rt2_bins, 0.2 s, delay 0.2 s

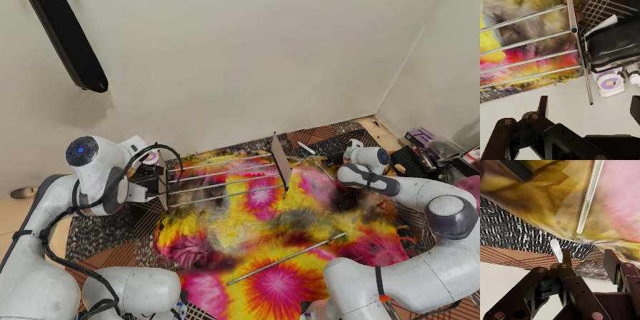R 711 -397 91, 55 35 -76, -59 80 -6, 40. L 353 364 391, 48 1 -88, 0 100 1, 88. Camera -117 6 1064, 63 4 -77, 7 -100 0

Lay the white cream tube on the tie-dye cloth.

0 150 138 127 128 128 137 141 128 128 128 128 128 128 1
